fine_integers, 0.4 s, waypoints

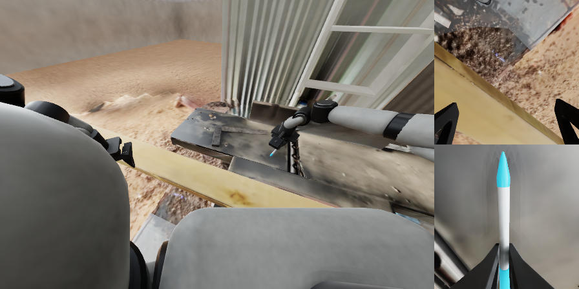R 492 -237 17, 0 0 -100, 71 71 0, 8. L 280 369 144, -1 0 -100, -41 91 0, 89. Base. Camera 65 61 476, 69 0 -72, 0 -100 0
49226,-23687,1704,-12045,-28977,-24,837,28003,36881,14391,6615,-30647,-38,8915,0,0,0

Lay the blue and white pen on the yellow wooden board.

48635,-22335,7211,-12085,-29092,-124,0,28000,36885,14391,6603,-30632,-62,8915,0,0,-1
